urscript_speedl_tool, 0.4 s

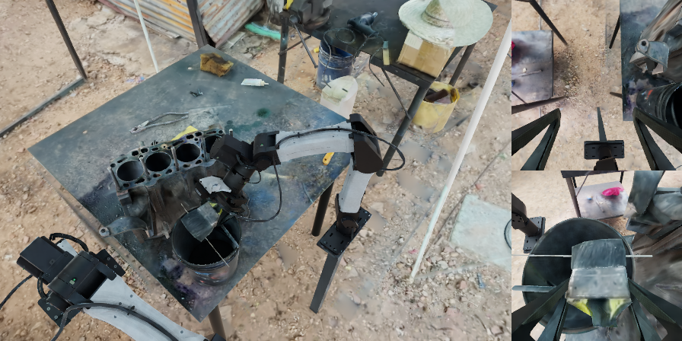R -119 849 534, -56 69 -46, -63 1 78, 74. L -355 744 285, -35 88 31, 66 0 75, 98. Camera 1052, 0 78 63, 100 0 0

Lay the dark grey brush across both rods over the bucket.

speedl(in_tool([0.020, 0.003, 0.001, -0.02, 0.05, -0.03]), a=5) # right
rq_move(154) # right
speedl(in_tool([0.000, 0.000, 0.000, 0.00, 0.00, 0.00]), a=5) # left
rq_move(0) # left
